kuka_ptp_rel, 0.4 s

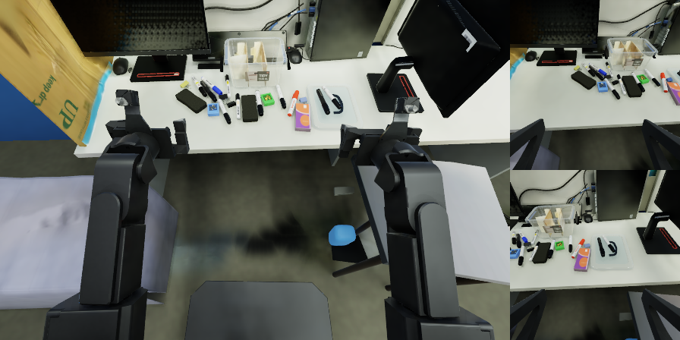R joints 2 5 -1 -114 -6 0 43, 550 -219 271, 93 3 -37, 2 -100 -2, 99. L joints -1 -5 2 113 7 0 -43, 559 234 272, 93 -1 -36, 0 -100 1, 99. Torso joints 12. Base. Camera 220 22 653, 50 0 -86, 1 -100 0

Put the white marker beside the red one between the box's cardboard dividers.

SET_base({forward 19.1, left 1.0, turn_left 0.00})
